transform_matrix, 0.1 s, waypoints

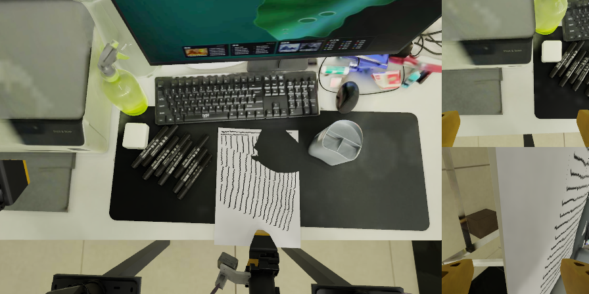R 129 -78 0, 78 0 -62, 62 -1 78, 68. L 271 351 315, 47 1 -88, 0 -100 -1, 94. Camera 240 7 672, 19 2 -98, 3 -100 -2
right matrix: 0.012 0.621 0.784 0.129 1.000 -0.014 -0.005 -0.078 0.008 0.784 -0.621 0.000; gripper: 0.068
left matrix: 0.881 -0.003 0.473 0.271 -0.007 -1.000 0.007 0.351 0.473 -0.009 -0.881 0.315; gripper: 0.094

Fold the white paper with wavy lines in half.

right matrix: -0.004 0.592 0.806 0.134 1.000 0.016 -0.007 -0.077 -0.017 0.806 -0.592 -0.005; gripper: 0.067
left matrix: 0.881 -0.003 0.474 0.271 -0.007 -1.000 0.007 0.351 0.474 -0.009 -0.881 0.315
